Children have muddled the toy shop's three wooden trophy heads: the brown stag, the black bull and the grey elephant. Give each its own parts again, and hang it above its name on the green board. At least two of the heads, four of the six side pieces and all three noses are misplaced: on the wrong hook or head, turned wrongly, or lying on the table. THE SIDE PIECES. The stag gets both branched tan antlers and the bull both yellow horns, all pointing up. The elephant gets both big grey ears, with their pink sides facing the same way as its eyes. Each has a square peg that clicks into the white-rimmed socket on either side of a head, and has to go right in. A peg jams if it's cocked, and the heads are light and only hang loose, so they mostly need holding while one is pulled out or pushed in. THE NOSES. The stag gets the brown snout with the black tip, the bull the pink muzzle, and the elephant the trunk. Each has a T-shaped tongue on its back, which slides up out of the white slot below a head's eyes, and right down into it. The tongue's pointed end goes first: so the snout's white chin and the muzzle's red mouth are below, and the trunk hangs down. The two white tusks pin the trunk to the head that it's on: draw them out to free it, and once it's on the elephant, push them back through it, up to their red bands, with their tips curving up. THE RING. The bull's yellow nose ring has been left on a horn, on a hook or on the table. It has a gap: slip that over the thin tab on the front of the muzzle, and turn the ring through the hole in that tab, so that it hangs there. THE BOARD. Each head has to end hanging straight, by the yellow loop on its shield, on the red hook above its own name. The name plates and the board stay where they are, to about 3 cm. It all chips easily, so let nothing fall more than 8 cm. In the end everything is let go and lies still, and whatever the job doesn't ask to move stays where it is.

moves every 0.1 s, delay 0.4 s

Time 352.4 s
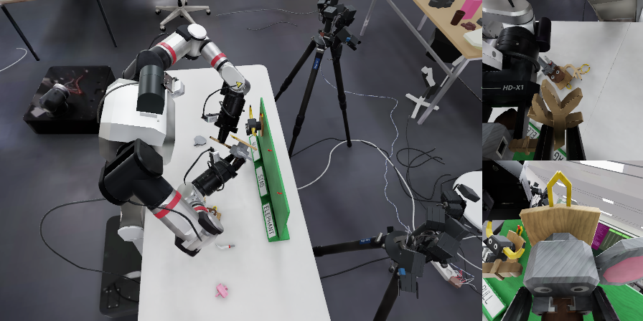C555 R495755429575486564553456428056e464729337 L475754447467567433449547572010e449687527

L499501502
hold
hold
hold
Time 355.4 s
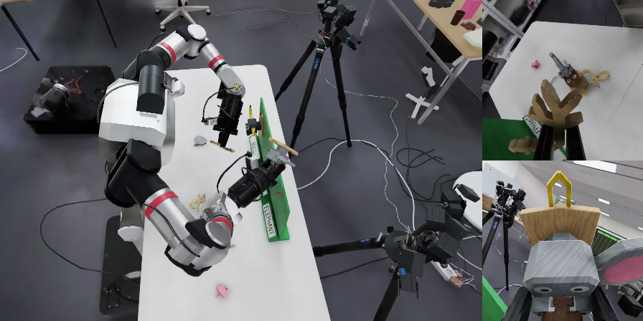C555 R529727402575486564553455428056e472694313 L477752439476557422438553558010e448688527

L519499482495479509491e503502498
L520504488497477510491e503502498
L518510495499477512491e502502498
L515517500502477513491e502502498
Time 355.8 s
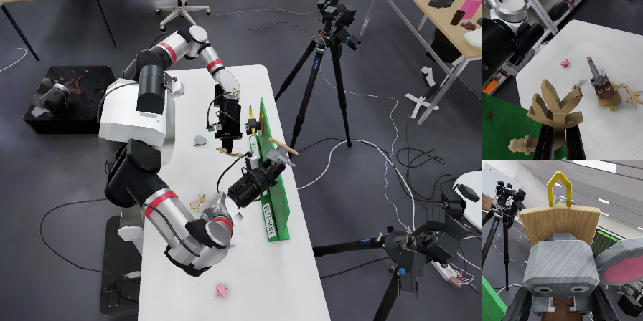C555 R529727402575486564553455428056e472694313 L483748427495544410420553530010e448689526

L510524505505478514491e503502498
L504528510506479515491e503502498
L499530515508480515491e502502498
L493532518510483515491e502502498
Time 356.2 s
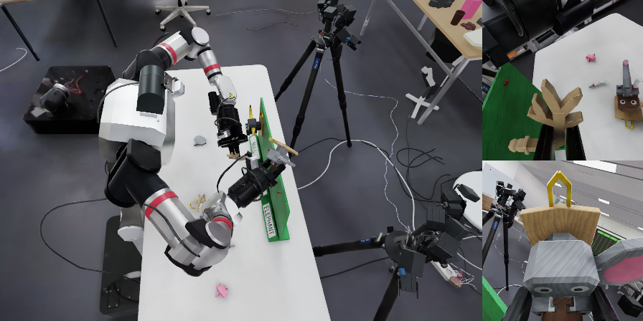C555 R529727402575486564553455428056e472694313 L492751424520543412408538498010e449690526

L488532519511485514491e502502498
L485530520511487513491e502502498
L482526519510490512491e502501498
L482521517509492511491e502501499
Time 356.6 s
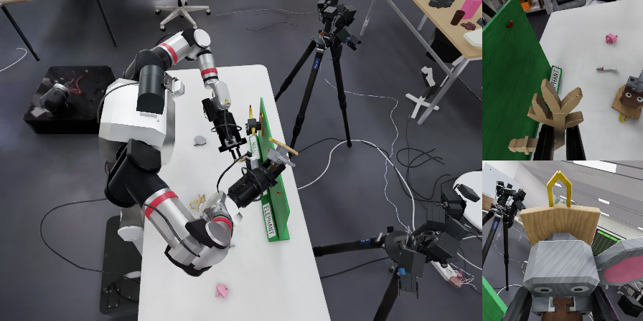C555 R529727402575486564553455428056e472694313 L493764430535559427406519471010e450690525

L484516514508494509491e502501499
L488511510506496506491e501501499
L493506505503498503491e501501499
L498502501e501500499
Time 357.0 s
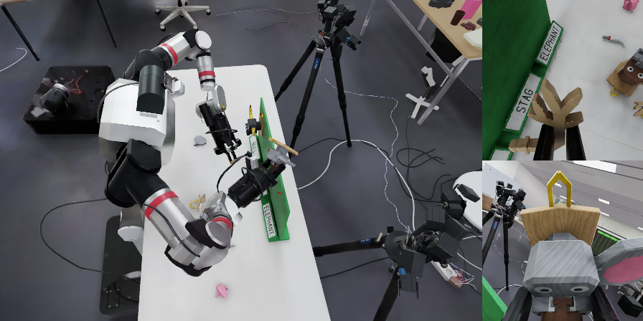C555 R529727402575486564553455428056e472694313 L487777439534576445411508456010e451691524

hold
L501499498
L501499498
L501499499
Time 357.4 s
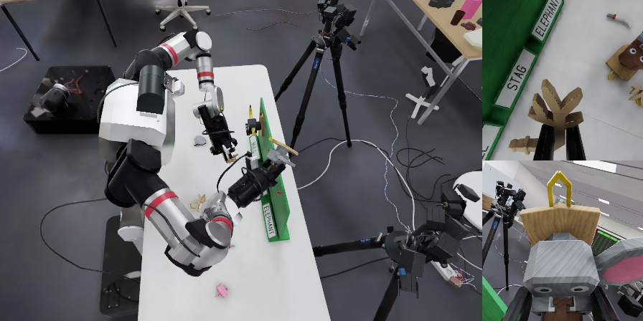C555 R529727402575486564553455428056e472694313 L482781443530583453413504451010e451691524

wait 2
L502504500502499501491e503502497
L506515503505497502491e508509491
L510529505509494505491e514517484
L510542506513492508491e519524475
L508547503515491510491e521529466
L502549501517491512491e520532460
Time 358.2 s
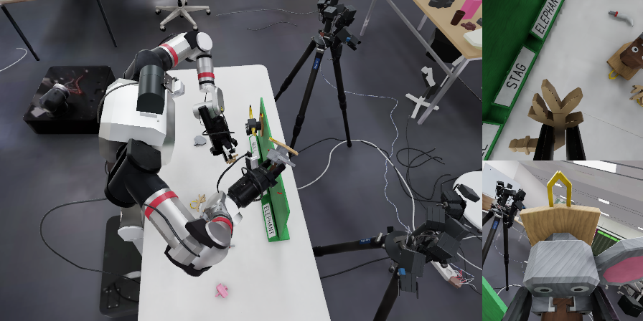C555 R529727402575486564553455428056e472694313 L483783444530584455413505450010e452693522

L494546497518492513491e518532454
L485540493518492514491e514530451
L478532490517493515491e509527450
L475523487515495515491e505522453
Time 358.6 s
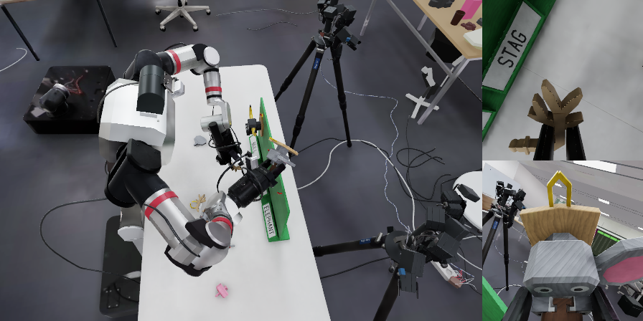C555 R529727402575486564553455428056e472694313 L487801447523595478420506441010e459703511

L475515486512496513491e502517459
L478508487508497510491e500512469
L486504492505498506491e499507482
L494502497502499503491e499503493
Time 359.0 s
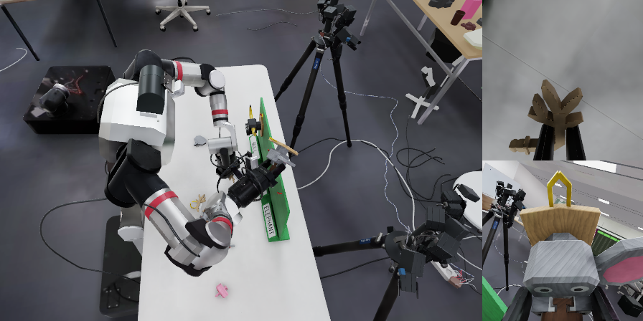C555 R529727402575486564553455428056e472694313 L481816444504600506426507434010e465714491

L497501499
hold
hold
hold
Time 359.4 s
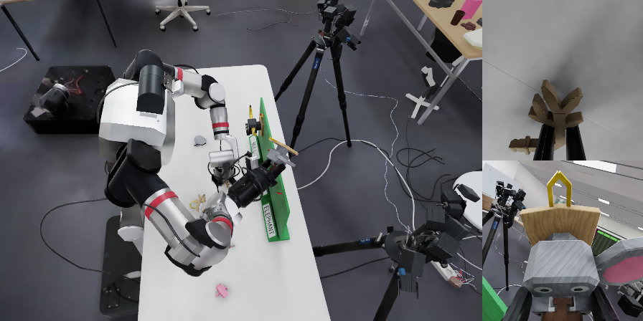C555 R529727402575486564553455428056e472694313 L474819440492598517427506431010e465719480

hold
hold
hold
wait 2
L500503500
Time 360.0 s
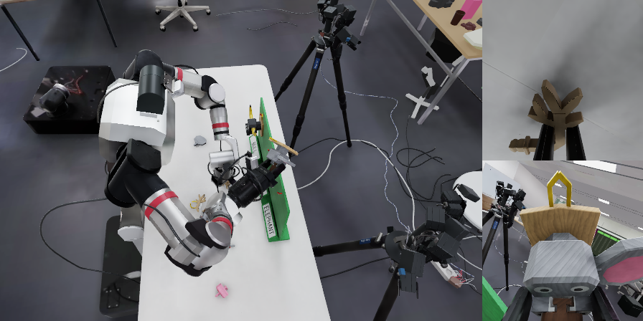C555 R529727402575486564553455428056e472694313 L473819440491598517428505431010e465719479

L500506500
L500508500
L500508501
L500506501
L500505501
L500503501500500499514
L500501501500500499512
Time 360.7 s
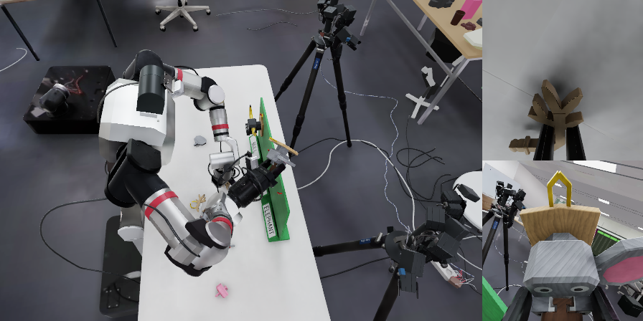C555 R529727402575486564553455428056e472694313 L473821440491598517428505431010e464720478

L500500500500501500509
hold
hold
hold
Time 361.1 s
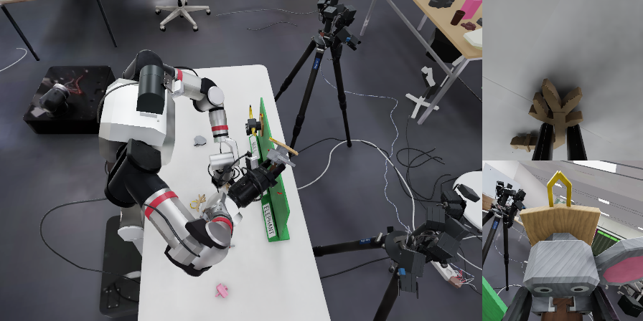C555 R529727402575486564553455428056e472694313 L473823440491598517428505431016e463721477

L501479501
L501458500
L504449500500500499540
L503449500500500499540
L503470500500500499540
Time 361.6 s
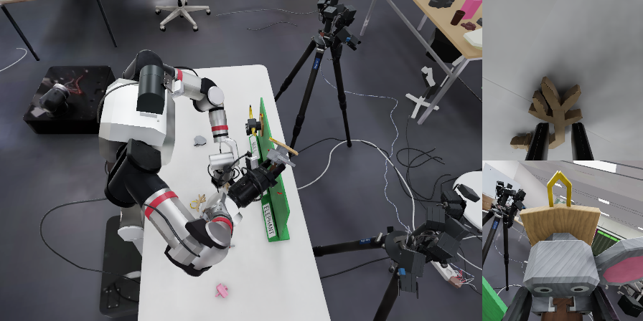C555 R529727402575486564553455428056e472694313 L472821440491598517427505432020e464720478

L503492499499500499534
L501500500500500500522
L501500501500500500509
hold
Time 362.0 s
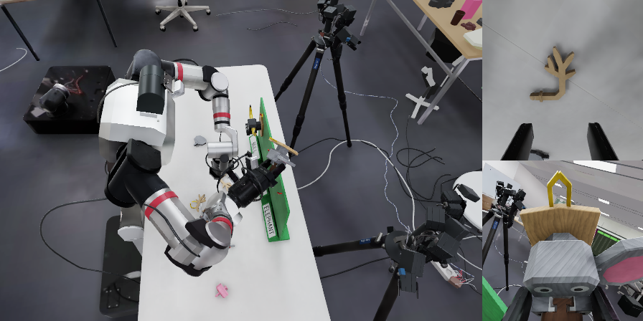C555 R529727402575486564553455428056e472694313 L473803440491598517427506431059e469711485

hold
hold
hold
L499501501499497500500e498501503
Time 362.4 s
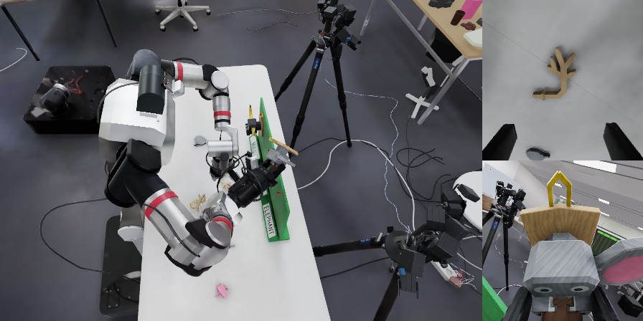C555 R529727402575486564553455428056e472694313 L473802440492598517428506431086e469710486

L496506505497490501500e493505512
L491513512495481501500e485510525
L487518521493472500500e476513536
L483521530493466501500e467513545
L481522540494461501500e459510549
L477521549496457500500e451505551
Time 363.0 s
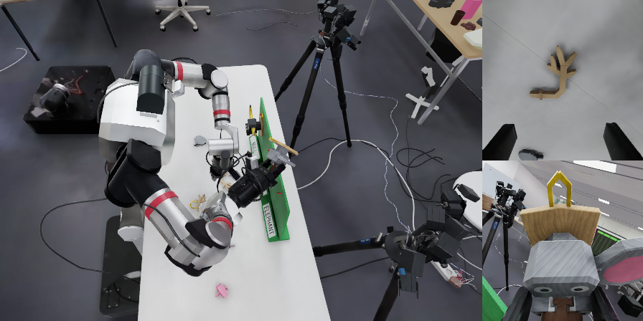C555 R529727402575486564553455428056e472694313 L472804442489599513435503424086e467711490

L473518559498456500500e446498550
L470513566500458500500e443490546
L468508570503460499500e445482541
L466502569504464498500e449475534
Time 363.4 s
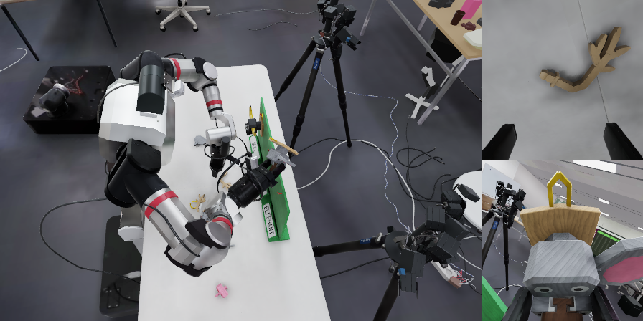C555 R529727402575486564553455428056e472694313 L466812455487599496484494402086e453715508

L466496565504470498500e455471527
L468492558505475499500e464470520
L473491547505481499500e473473514
L480492533503487499500e482479509
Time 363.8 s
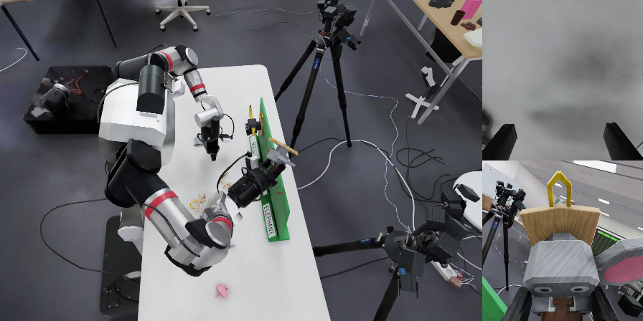C555 R529727402575486564553455428056e472694313 L455816482494599490544494411086e431710526

L488494519502493499500e490487505
L495497507e496495502
hold
hold
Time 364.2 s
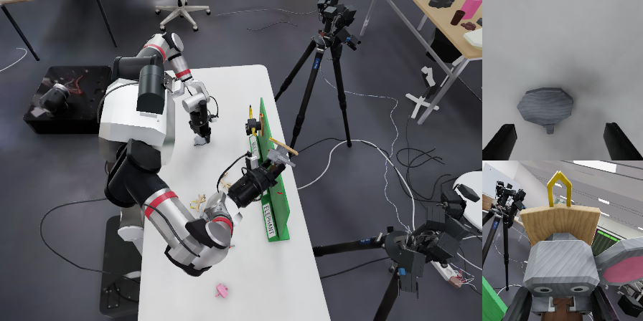C555 R529727402575486564553455428056e472694313 L444813504499600495572497431086e417699535

hold
hold
L502506501500498501500
L504511502500497501500
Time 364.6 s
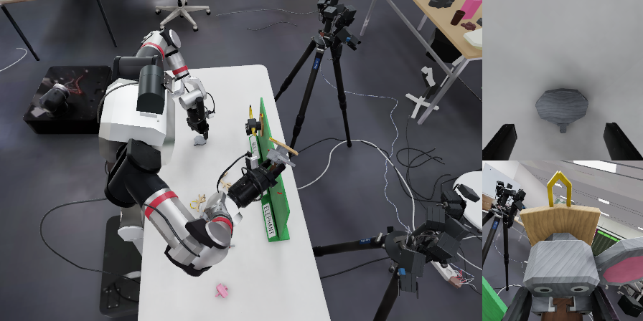C555 R529727402575486564553455428056e472694313 L441812508500600497575498433086e415697536

L504513500
L501514499
L500514498
L500514499
L500514499
L500514499
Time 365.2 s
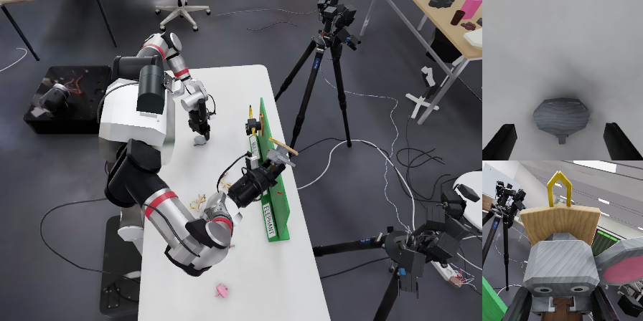C555 R529727402575486564553455428056e472694313 L443816508500600497576498436086e416700535

L500510498
L500506499
L501502499500500500460
L501501499500500500460
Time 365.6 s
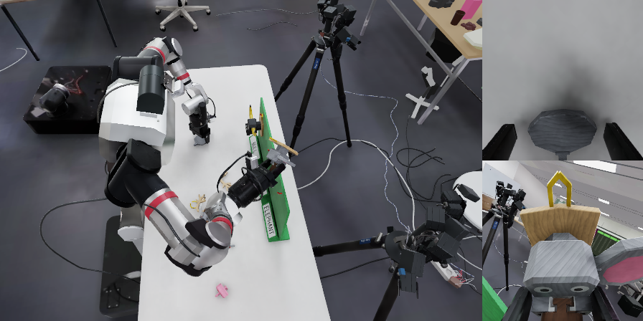C555 R529727402575486564553455428056e472694313 L442822508500600497577498436086e416705533

L501500499500500500460
L501500499500500500460
L501500500500500500460
L501500499
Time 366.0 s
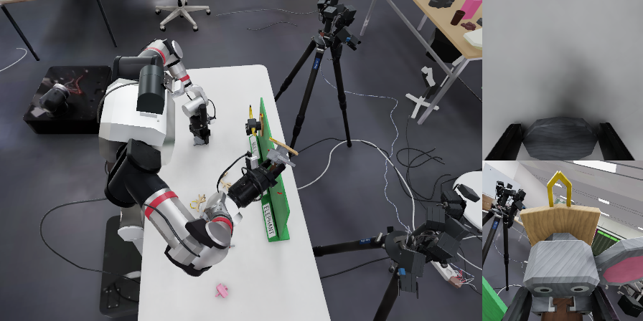C555 R529727402575486564553455428056e472694313 L442824508500600497577498436073e416707532

L500494499
L500488500
L500473502
L499460501
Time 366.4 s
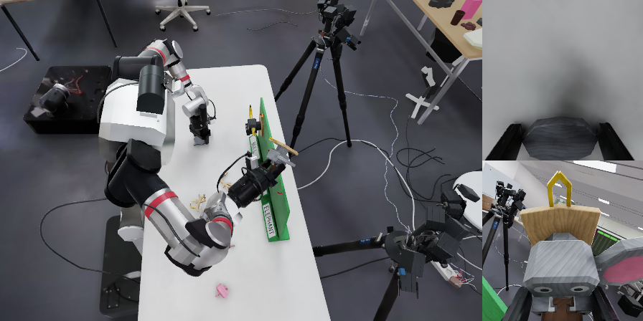C555 R529727402575486564553455428056e472694313 L442824508500600497577498436073e416706532

L499474502
L499493502
L498500500
hold
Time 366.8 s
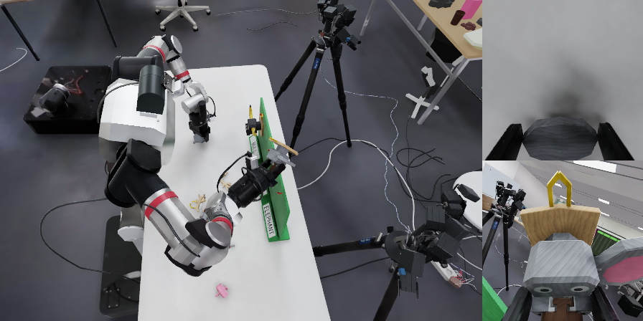C555 R529727402575486564553455428056e472694313 L443816507500600497577498436073e416701534

hold
L501499498500497500490e500501500
L508497489498492500490e500504499
L519493477494485500490e501508497
L528488464491478501490e502512496
L533482456488473503490e503515495
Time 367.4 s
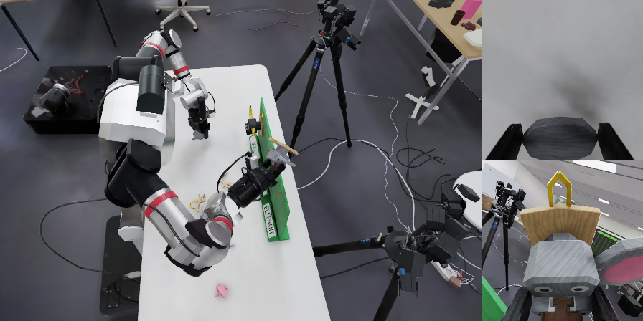C555 R529727402575486564553455428056e472694313 L443812508500600497577498436073e416697536

L536474447485470504490e503517494
L538464443483468506490e503518493
L536454440479468509490e502519492
L534445441477469511490e501519491
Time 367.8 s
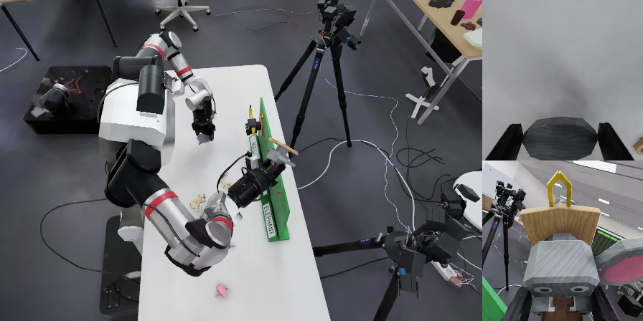C555 R529727402575486564553455428056e472694313 L451808496500599487591495460073e416700535

L529437445476472513490e501519490
L523431451475477514490e501518490
L517428460476481514490e500517490
L511429469477485514490e499516490
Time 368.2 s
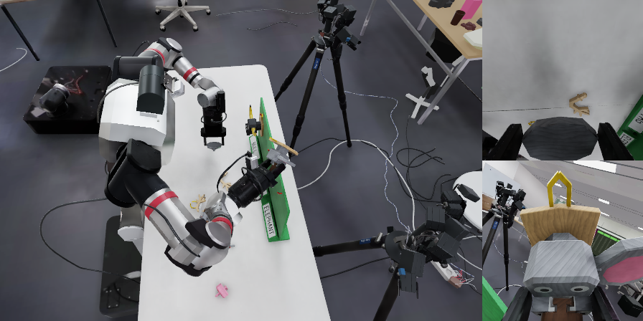C555 R529727402575486564553455428056e472694313 L466791472500592460600504508073e417708531

L505433477479489513490e499514491
L500441485483492511490e499512492
L497452491486495508490e498510493
L497465495490497506490e499507495
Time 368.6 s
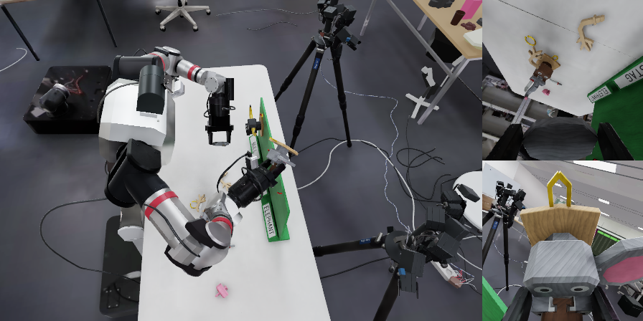C555 R529727402575486564553455428056e472694313 L474761453499572430588534534073e417715527

L498480498494499504490e500504497
L499492500e500502499
L501498500
hold
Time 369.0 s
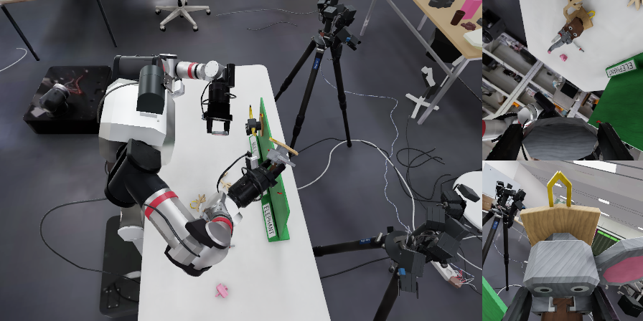C555 R529727402575486564553455428056e472694313 L473738447497553415577556532073e417719524

hold
hold
R480504525498492497490e504508507
R433507574494476492490e510525522
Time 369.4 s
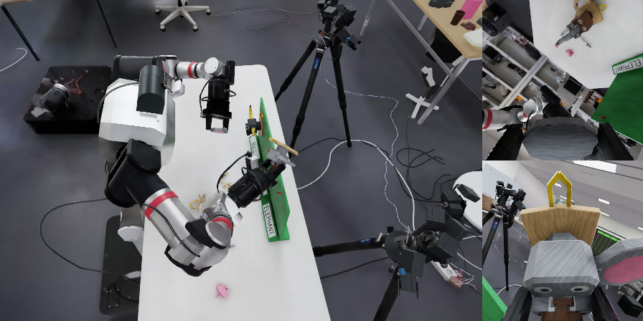C555 R529727402575486564553455428056e473695315 L473735446496550413575559530073e417720524

R393504600494465487490e512535534
R405497574498471488490e508529529
R458498528500488495490e503512513
R493501504
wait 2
